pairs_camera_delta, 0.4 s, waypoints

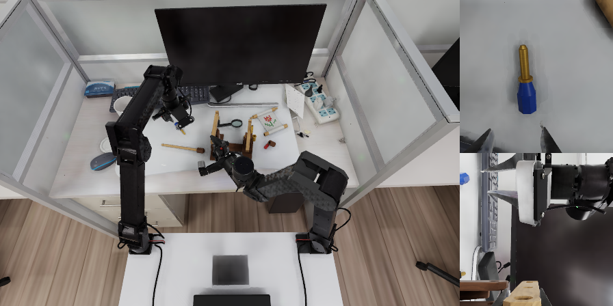R -57 -47 837, -56 -73 39, -2 -46 -89, 22. L -216 -143 967, -1 41 91, -77 57 -27, 36. Camera 833, -1 -50 -87

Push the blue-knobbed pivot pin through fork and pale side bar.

R: position x=+1 y=+1 z=+1 rotation rx=+0.5 ry=-0.2 rz=+0.2 grip=-12 | L: position x=-6 y=+2 z=+5 rotation rx=-0.2 ry=-1.4 rz=+0.8 grip=+1
